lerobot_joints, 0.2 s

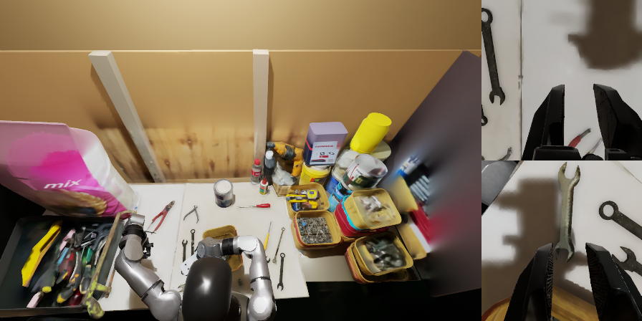R joints -96 -10 89 6 42 33 46, 156 119 81, -31 33 -89, 72 69 0, 23. L joints -115 73 -133 38 85 -83 35, 206 336 132, -18 -4 -98, -18 98 -1, 21. Camera -50 -61 1051, 66 0 -75, 3 -100 2
{"right_j1.pos": -96.1, "right_j2.pos": -9.9, "right_j3.pos": 88.6, "right_j4.pos": 5.6, "right_j5.pos": 42.2, "right_j6.pos": 32.5, "right_j7.pos": 46.4, "right_grip.pos": 29, "left_j1.pos": -114.6, "left_j2.pos": 73.4, "left_j3.pos": -133.3, "left_j4.pos": 38.1, "left_j5.pos": 84.5, "left_j6.pos": -83.0, "left_j7.pos": 34.8, "left_grip.pos": 26}

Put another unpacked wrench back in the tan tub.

{"right_j1.pos": -93.7, "right_j2.pos": -9.0, "right_j3.pos": 88.2, "right_j4.pos": 6.0, "right_j5.pos": 43.2, "right_j6.pos": 33.6, "right_j7.pos": 43.9, "right_grip.pos": 29, "left_j1.pos": -114.6, "left_j2.pos": 73.4, "left_j3.pos": -133.3, "left_j4.pos": 38.1, "left_j5.pos": 84.5, "left_j6.pos": -83.0, "left_j7.pos": 34.8, "left_grip.pos": 25}
